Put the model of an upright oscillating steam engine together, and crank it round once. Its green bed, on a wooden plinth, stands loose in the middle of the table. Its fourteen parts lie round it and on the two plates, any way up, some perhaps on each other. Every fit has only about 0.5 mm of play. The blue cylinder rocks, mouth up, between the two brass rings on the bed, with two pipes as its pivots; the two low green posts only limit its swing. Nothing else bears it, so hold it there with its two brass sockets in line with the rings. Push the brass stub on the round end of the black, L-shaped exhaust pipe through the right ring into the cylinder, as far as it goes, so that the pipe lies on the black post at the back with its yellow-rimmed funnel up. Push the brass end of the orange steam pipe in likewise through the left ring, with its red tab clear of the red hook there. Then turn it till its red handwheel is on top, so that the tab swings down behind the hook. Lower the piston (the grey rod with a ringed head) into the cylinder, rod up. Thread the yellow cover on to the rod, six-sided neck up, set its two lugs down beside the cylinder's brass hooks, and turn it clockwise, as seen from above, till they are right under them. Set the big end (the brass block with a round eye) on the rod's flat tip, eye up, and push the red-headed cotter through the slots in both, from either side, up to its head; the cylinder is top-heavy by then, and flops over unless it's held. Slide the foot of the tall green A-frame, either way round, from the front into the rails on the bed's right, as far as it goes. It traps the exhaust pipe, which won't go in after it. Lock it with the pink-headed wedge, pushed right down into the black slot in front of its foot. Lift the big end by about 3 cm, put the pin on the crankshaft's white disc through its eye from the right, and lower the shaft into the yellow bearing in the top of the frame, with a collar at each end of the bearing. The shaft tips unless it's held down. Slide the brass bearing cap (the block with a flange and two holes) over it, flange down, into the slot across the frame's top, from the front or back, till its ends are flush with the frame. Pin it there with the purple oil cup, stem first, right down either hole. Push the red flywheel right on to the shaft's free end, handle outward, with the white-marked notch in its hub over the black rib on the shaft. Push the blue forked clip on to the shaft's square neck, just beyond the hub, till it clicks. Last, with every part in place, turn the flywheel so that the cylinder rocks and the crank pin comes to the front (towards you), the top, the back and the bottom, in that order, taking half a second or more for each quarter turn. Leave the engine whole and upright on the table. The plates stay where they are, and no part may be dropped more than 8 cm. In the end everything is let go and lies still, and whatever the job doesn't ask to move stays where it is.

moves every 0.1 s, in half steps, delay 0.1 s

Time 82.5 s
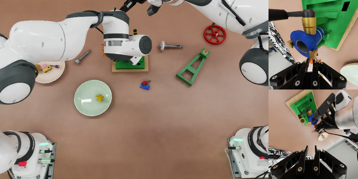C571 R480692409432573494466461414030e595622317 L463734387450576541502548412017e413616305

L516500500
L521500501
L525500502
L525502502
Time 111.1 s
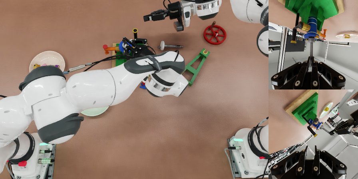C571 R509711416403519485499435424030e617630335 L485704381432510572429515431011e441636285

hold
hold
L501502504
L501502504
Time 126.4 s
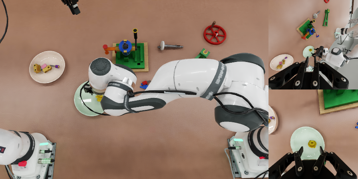C571 R452744326482598504598518490070e569631292 L440667389531580449565443450025e385609312

R506496499
R506496500
R506496500
R506496500
R506496500
R508498498
R508500498
R508502498
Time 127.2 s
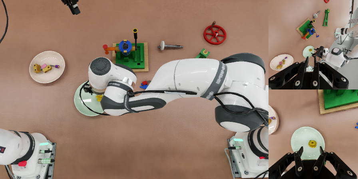C571 R452743326482598504598518490070e570631292 L440667389531580449565443450025e385609312

R508502498
R506502499
R505500497
hold
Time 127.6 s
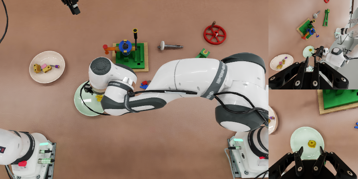C571 R453743326482598504598518490070e570630292 L440667389531580449565443450025e385609312

hold
hold
hold
hold
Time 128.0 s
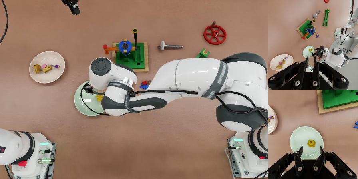C571 R453743326483598503598518491070e570630292 L440667389531580449565443450025e385609312

hold
R495518503498498499500
R491534504496498499500
R486550503
R481560505
R474562504
R466556504
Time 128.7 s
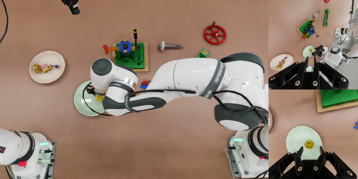C571 R455748326485599502598515491070e569632293 L440667389531580449565443450025e385609312

R462546505
R463538507
R465526507
R467518506
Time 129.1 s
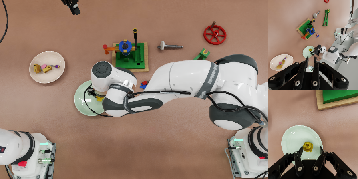C571 R455754326485599501599515491070e567635293 L440667389531580449565443450025e385609312

R468512506
R470512505
R470512505
R472512505
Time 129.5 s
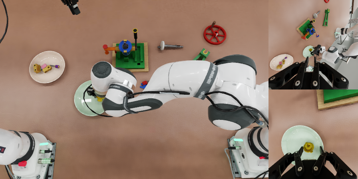C571 R454754326485599501598515491070e567636294 L440667389531580449565443450025e385609312

R472510505
R478506503
R484502502
R492498500
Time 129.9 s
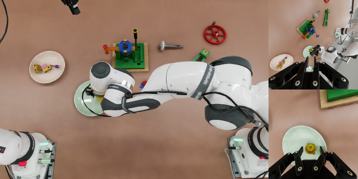C571 R451756327484599502598516491070e566639294 L440667389531580449565443450025e385609312

R498494499
R501494496
R505496495
R505498497
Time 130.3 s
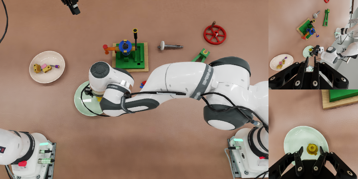C571 R450756327483598502598517491070e565640294 L440667389531580449565443450025e385609312

R505498497
R508498498
R508498500
R508498500
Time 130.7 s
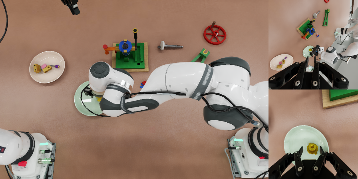C571 R450756326483598501598517491070e565640294 L440667389531580449565443450025e385609312

R508498500
R508498500500500498460
R508498500500500498460
R508498500500500498460
R508498500500500498460
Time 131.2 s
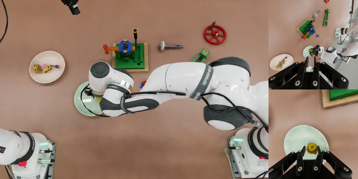C571 R450756326483598501598517491049e565640294 L440667389531580449565443450025e385609312

R506498500500500498460
R506498500500500498460
R504498499500500498460
hold
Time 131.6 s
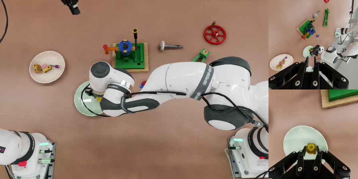C571 R451756326483599501598517491046e565640294 L440667389531580449565443450025e385609312

hold
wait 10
R498488500
R498476500
R498456500
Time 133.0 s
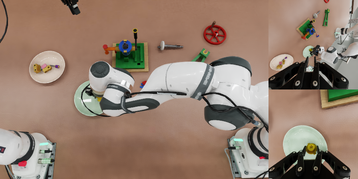C571 R451755326484599501598516491046e566639294 L440667389531580449565443450025e385609312

R498440500
R500438500
R500444500
R502466500
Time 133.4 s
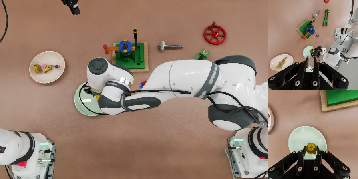C571 R450747327484599501598516491046e567636293 L440667389531580449565443450025e385609312

R504486499
R504500499
R504506499
R504506499
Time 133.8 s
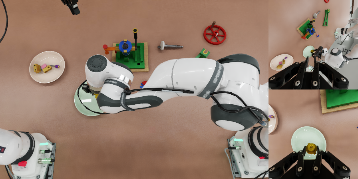C571 R450744327484599501598516491046e568634293 L440667389531580449565443450025e385609312

R502504500
hold
hold
hold
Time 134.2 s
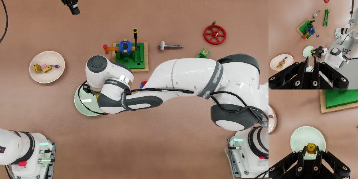C571 R451745326484599501598516491046e568634293 L439667389531580449565443450025e385609312

hold
R507490504493508504490 L512504491493490498513
R517482508485518506490 L522508480489482497513
R537464517471532509490 L542514461479464491512
R554448526461544510490 L562516443470448487500
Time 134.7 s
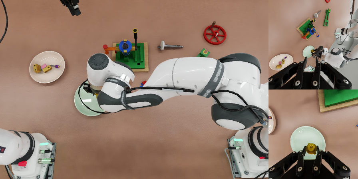C571 R452744326483598497598517485046e569633294 L440669388532580449566442452037e385608311

R572432531452554512490 L578518425462434481500
R583422533445562512490 L585520412456424480500
R590418531441564513490 L593522402453420479500
R593418526441566511490 L596524397451418479500
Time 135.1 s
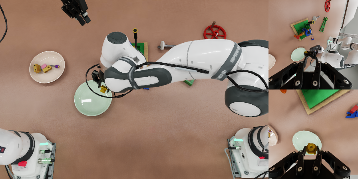C571 R460735332472593478588515455046e578625301 L450674380553568449571432482037e382603303

R597418523441566511490 L609528394451416479500
R596418519438564509490 L617530392451416479500
R596418519438564509490 L625534398456426482500
R592416520439564511490 L629536407459436486500
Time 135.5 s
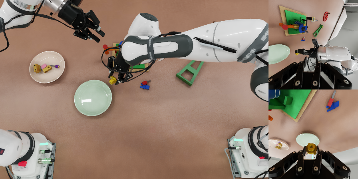C571 R473724338455581462565501424046e592614305 L466682366577551461562426524037e380596290

R590416523439564511490 L621530430471454491500
R590416521439564511490 L610522456480470493500
R588416521438564509490 L594510478486482493500
R586414522436564510490 L581500496488486493500
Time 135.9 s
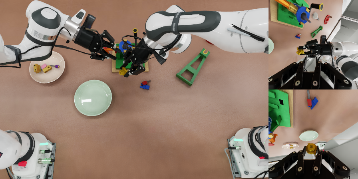C571 R486712344434563458537478410046e605606304 L482691352585546472553427543037e381594282

R579418519440558509490 L559492512490488492500
R570424517447554509490 L544490520490490494500
R554438511456542507490 L535488522490492494500
R540448504466532504490 L533486523490492492500
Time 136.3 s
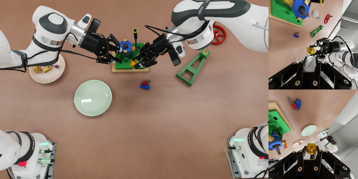C571 R498703348419547465511453412046e614600298 L487692350585545473553428545037e382594281

R522462498478518503490 L533486523490492492500
R507472496486510501490 L533486523490492492500
R500478498492504502490 L530488519490494494500
R496480499494502501490 L524492514493496496500
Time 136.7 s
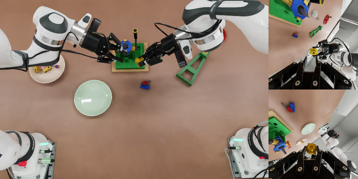C571 R502699349415543469502445417046e617597294 L488691351586543475550428547037e383594282

R494480501 L515494511
R494480501 L505496505
R494482501 L498496500
R495486503 L495496497
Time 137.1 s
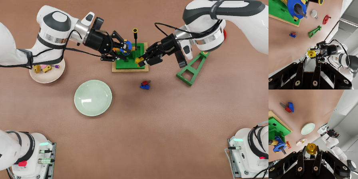C571 R502698348415542469502443418046e617597294 L491691353587542475549428550037e384595284

R497490503 L495494497
R497496505 L495494495
R497498505 L495496495
R497500505 L497496495
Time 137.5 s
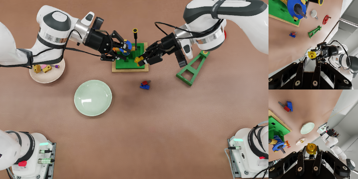C571 R502697348415542469502443418046e618597293 L491691354587541475549428550037e384595285

R497500503 L497496495
R497502503 L497496495
R497502503 L497498497
R499502502 L497498497
R498504500 L497498497
R498504500 L497498497
R498504500 L497498497
R498504500 L497498497
R498504500 L497498497
R498504500 L497500497
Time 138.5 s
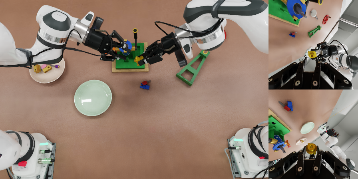C571 R502696348414542469502443418046e618597293 L491690353588541474548428550037e384595284

hold
hold
hold
hold
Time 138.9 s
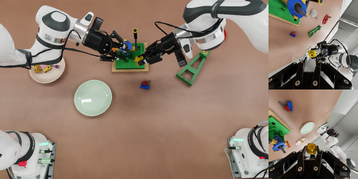C571 R502697349414541469502443418046e617597293 L491690353587541474548428550037e384595284

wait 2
L518510498502498500500
L537518491504496499500
L549524490506496499500
L555530488
L548532492
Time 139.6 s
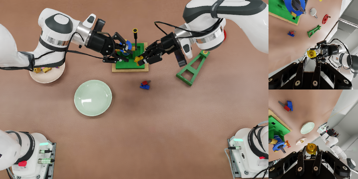C571 R501697349414541469502443418046e617597293 L495690351588541476547428550037e385595283

L539532500
L529530507
L522526513
L518522516
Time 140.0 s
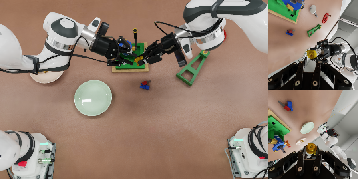C571 R501697349414541469502443418046e617597293 L498692348588541476547427550037e386595283

L517520516
L518518516
L518518516
L518516514
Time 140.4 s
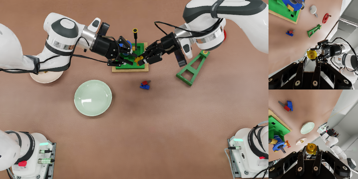C571 R501697349414541469502443418046e617597293 L498693349588541477547427550037e386595284

L513512511
L508508508
L501502506
L497496503
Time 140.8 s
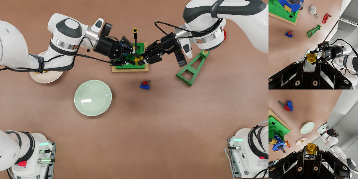C571 R501697349414541469502443418046e617597293 L501695350588541477547427549037e388596287

L496494499
L495494497
L497494495
L497494495
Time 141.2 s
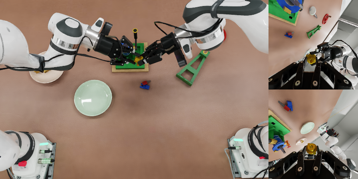C571 R501697349414541469502443418046e617597293 L501695351588541477547427549037e388596287

L497494495
L497494495
L495494495
L495494495
L495494495500500500462
L497496495500500500462
L497498495498500500463
L497498495498500500478
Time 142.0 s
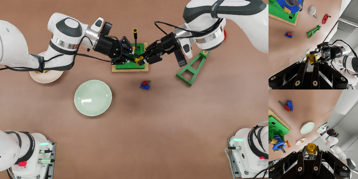C571 R501697349414541469502443418046e617597293 L501695351588541477547427549022e388596287

L497498497498500500478
L497498497498500500478
L499498496
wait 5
R503502503
R503502503
R503502503
R503502503
R503502503
R503502503
R503502503
R503502503
R503502503
R503502503
R503502503
R503502503500500500514
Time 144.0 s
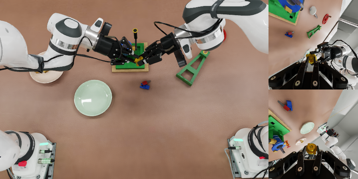C571 R501697348414541469502443418046e617597293 L500695350588541477547427550022e388596286

R503502503500500500514
R503502503500500500514
R502500501500500500508
R499500494 L497506503
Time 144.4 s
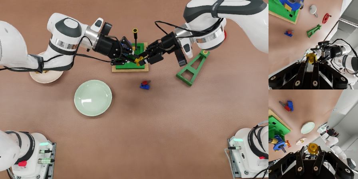C571 R502697349414541469502443418060e617597293 L501694350588541477547428551022e388596286

R497500495 L499506502
R499500494 L499506502
R497500495 L499506502
R497500495 L499506502
R497500495 L499506502
R497500495 L499506502
R497500495 L499506502
R497500495 L499506502
R497500495 L499506502
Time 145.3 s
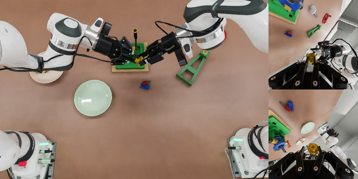C571 R502697349414542469502443418060e617597293 L501694350588541477547427550022e388596286

R497500495 L499504502
R508494500 L499504504
R522488507 L499504504
R545476515
